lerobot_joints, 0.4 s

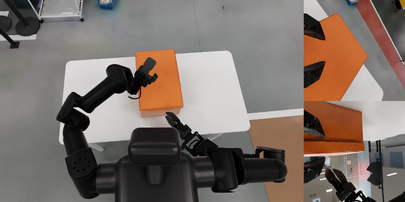R joints 1 -69 73 -131 51 33 -28, 323 -91 145, 79 61 -10, 11 1 99, 48. L joints -59 27 -56 -104 90 66 50, 558 -10 230, 66 -31 -68, -58 -79 -20, 51. Camera -6 9 1218, 36 -2 -93, -5 -100 0
{"right_j1.pos": 0.9, "right_j2.pos": -68.7, "right_j3.pos": 72.7, "right_j4.pos": -131.5, "right_j5.pos": 51.2, "right_j6.pos": 32.8, "right_j7.pos": -28.2, "right_grip.pos": 51, "left_j1.pos": -58.6, "left_j2.pos": 27.3, "left_j3.pos": -55.6, "left_j4.pos": -104.0, "left_j5.pos": 89.5, "left_j6.pos": 65.6, "left_j7.pos": 49.8, "left_grip.pos": 54}

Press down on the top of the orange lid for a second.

{"right_j1.pos": 0.9, "right_j2.pos": -68.7, "right_j3.pos": 72.7, "right_j4.pos": -131.5, "right_j5.pos": 51.0, "right_j6.pos": 32.8, "right_j7.pos": -28.0, "right_grip.pos": 51, "left_j1.pos": -61.3, "left_j2.pos": 23.0, "left_j3.pos": -57.8, "left_j4.pos": -100.1, "left_j5.pos": 89.6, "left_j6.pos": 68.3, "left_j7.pos": 51.3, "left_grip.pos": 55}
